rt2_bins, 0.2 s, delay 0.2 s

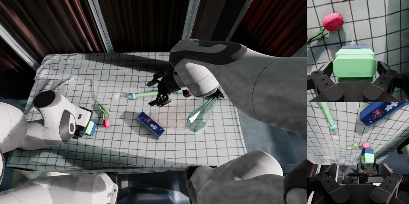R 366 -13 219, -3 76 -65, -100 -4 0, 85. L 285 321 63, 0 -1 -100, -96 28 -1, 85. Camera 37 -19 868, 41 -1 -91, -5 -100 -1

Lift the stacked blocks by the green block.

0 128 128 128 128 128 128 0 128 128 128 128 128 128 0
